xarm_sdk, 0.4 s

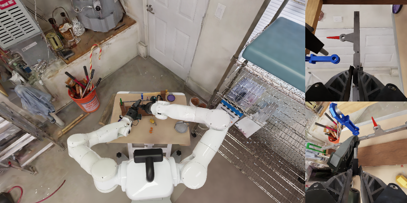R 471 34 217, 47 46 -75, 5 -86 -50, 9. L 549 69 174, 90 -45 0, 0 -1 -100, 11. Camera -99 3 1283, 50 -3 -86, -3 -100 2
right.set_servo_cartesian([471.1, 34.3, 216.6, -146.3, -25.3, -12.8])
right.set_gripper_position(95)
left.set_servo_cartesian([548.9, 69.0, 174.4, -89.8, -0.3, -116.4])
left.set_gripper_position(110)

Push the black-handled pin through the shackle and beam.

right.set_servo_cartesian([471.2, 34.3, 216.7, -146.3, -25.2, -12.9])
right.set_gripper_position(0)
left.set_servo_cartesian([548.6, 76.0, 171.1, -89.8, -0.3, -116.3])
left.set_gripper_position(0)
